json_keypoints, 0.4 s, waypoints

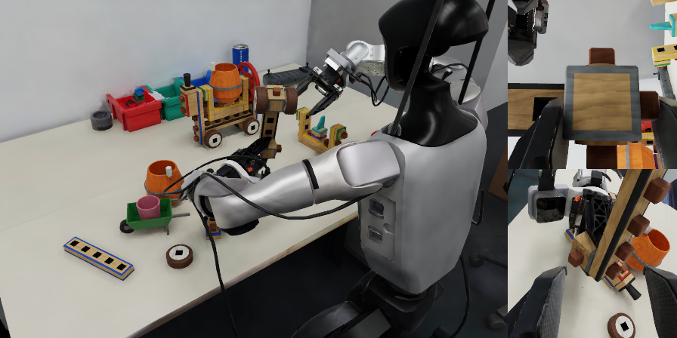R 270 13 234, -6 92 -38, 87 24 43, 44. L 281 99 150, 23 -97 11, 24 -5 -97, 42. Camera -325 574 625, 67 -49 -57, -59 -81 0
{"right": {"points": [277.0, -97.2, 279.6, 241.8, 5.9, 219.8, 297.9, 21.1, 247.7]}, "left": {"points": [253.9, 215.1, 136.7, 288.7, 97.3, 119.8, 273.9, 100.7, 180.1]}}

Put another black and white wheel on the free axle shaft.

{"right": {"points": [275.8, -80.9, 230.2, 266.0, 30.6, 173.9, 334.1, 24.6, 195.9]}, "left": {"points": [232.8, 242.0, 137.7, 295.3, 142.6, 164.5, 296.7, 150.5, 182.9]}}
